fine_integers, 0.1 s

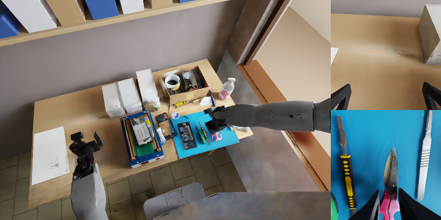R 398 -316 28, -1 -7 -100, 5 -100 7, 24. L 549 338 121, 89 6 -44, 7 -100 0, 89. Base. Head -18 62. Camera 178 37 915, 43 -14 -89, -32 -95 -1
39803,-31604,2813,30674,809,-128,2430,54852,33779,12101,-26380,-931,-16404,8922,0,0,0,-3173,10861

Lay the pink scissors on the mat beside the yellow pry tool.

39891,-31450,2805,30754,817,-140,0,54850,33784,12086,-26392,-925,-16396,8922,-7,-1,7,-3173,10865
